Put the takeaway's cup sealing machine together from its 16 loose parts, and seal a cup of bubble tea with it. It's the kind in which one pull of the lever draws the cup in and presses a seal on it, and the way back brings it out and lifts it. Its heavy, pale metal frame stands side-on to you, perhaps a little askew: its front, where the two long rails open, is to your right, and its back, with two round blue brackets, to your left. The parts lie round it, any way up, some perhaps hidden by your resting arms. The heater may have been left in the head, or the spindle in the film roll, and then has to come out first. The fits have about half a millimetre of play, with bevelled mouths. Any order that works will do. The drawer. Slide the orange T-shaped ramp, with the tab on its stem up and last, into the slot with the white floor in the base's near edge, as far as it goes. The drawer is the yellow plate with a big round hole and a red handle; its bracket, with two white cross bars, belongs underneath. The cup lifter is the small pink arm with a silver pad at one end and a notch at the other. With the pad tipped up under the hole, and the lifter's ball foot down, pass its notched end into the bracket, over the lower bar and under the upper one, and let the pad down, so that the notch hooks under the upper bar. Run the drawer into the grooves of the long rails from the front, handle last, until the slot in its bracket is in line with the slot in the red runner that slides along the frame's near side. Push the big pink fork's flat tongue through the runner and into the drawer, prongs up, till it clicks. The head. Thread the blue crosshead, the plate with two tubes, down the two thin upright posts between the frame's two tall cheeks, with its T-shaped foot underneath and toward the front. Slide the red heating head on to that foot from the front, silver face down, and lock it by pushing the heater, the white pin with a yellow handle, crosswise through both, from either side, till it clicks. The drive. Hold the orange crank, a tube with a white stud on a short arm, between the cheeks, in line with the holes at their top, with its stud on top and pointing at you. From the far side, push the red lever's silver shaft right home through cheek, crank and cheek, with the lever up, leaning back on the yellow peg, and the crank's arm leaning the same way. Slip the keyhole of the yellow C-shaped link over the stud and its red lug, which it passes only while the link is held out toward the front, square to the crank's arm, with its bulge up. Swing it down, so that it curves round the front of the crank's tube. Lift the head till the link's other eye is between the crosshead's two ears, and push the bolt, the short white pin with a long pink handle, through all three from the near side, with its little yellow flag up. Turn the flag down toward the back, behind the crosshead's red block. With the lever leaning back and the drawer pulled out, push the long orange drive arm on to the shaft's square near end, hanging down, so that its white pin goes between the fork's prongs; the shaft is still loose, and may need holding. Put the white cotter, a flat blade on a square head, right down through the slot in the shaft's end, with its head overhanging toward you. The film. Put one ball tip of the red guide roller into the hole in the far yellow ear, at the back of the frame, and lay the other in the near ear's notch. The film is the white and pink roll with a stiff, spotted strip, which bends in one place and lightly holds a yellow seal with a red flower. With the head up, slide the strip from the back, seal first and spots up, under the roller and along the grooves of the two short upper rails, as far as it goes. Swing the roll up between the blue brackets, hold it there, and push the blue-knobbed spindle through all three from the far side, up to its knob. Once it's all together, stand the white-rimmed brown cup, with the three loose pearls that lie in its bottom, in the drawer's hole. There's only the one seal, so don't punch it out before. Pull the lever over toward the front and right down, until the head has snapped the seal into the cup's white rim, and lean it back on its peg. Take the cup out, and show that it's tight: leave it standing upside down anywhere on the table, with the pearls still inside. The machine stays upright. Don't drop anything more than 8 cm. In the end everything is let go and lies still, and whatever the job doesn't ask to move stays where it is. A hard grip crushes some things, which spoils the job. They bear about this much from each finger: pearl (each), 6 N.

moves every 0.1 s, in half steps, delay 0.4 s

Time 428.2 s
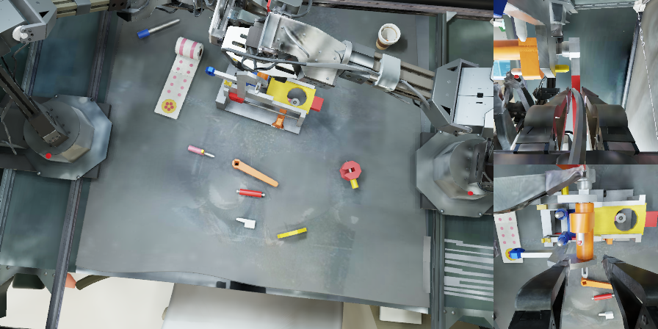C579 R511675331500597525595508469033 L519669353595502470530500595009

R503504506 L496498482
R503504506 L496496480
R503504506 L498498484
R502504504 L501498488
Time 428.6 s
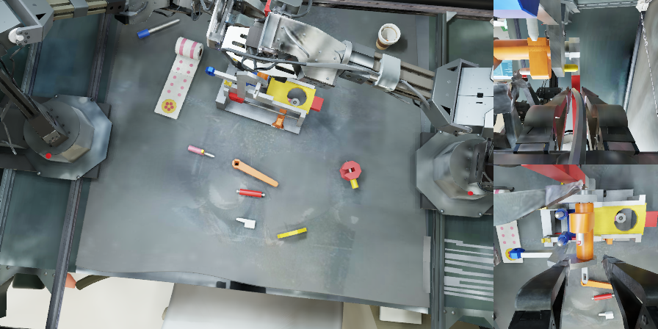C579 R511675331500597525595508469033 L518669351595501469531500595009

R503502506 L501498488
R503504506 L501496488
R503502506 L501498488
R502504504 L501496488
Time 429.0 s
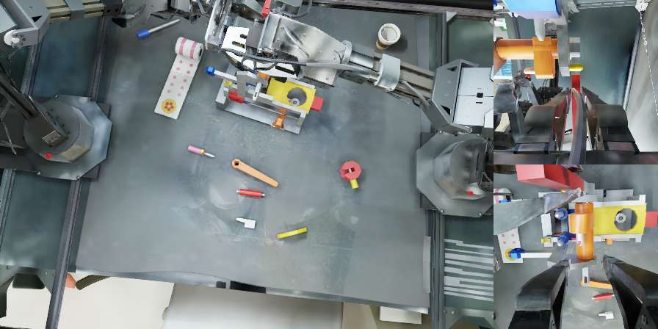C579 R511675331500597525595508468033 L517669350595501470530500595009

R502504504 L501496488
R502502504 L501496488
R502504504 L501498488
R502504504 L501496488
R502504504 L503496488
R502504504 L503496486
R502504502 L503496486
R502504504 L501496488
R502504502 L501498486
R502504502 L501496488
R502504502 L501496488
R502504504 L503496486
R500504504 L501496488
R502504502 L501496488
R502502502 L503496486
R502502502 L503496486
R502502504 L503496486
L501496488
R502502502 L503496486
R502502502 L497498492495504494506
R502502504 L494500497495502486500
R502502504 L496500496495502488500
R502502504 L494500499494502484500
R502502504 L492500503492502481500
L490500503490502477500
L488500503489502473500
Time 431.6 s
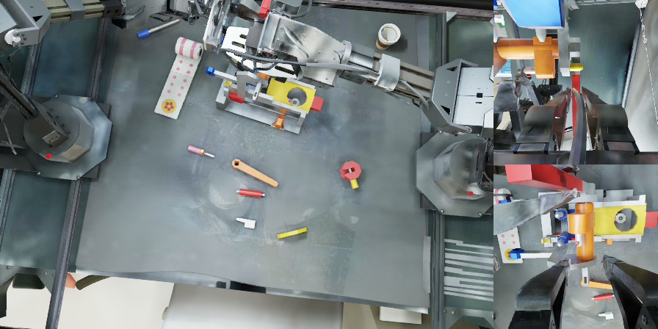C579 R511676331500597525595508468033 L516669350596497471529500596009

L492502501492502481500
L496500500495502490500
hold
hold
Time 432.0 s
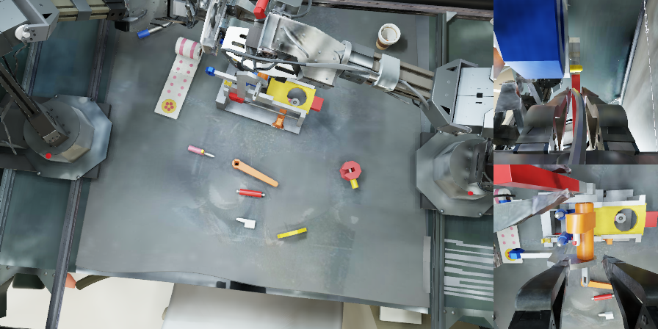C579 R511676331500597525595508469033 L514669351595484471529500596009

hold
R500502496
hold
hold
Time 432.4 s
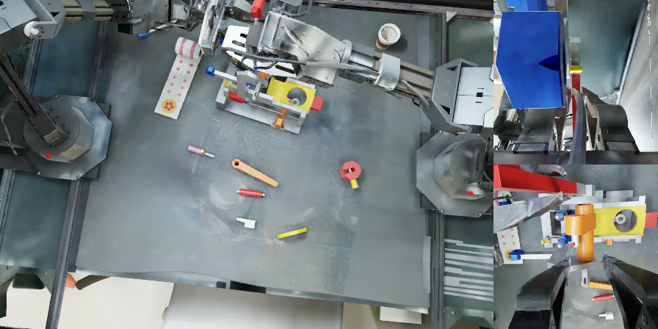C579 R512676331500597525594508468033 L514669351594481472529500596009

L500500498500502498524
L500500498500502498524
L500502502500500498515
L501506512
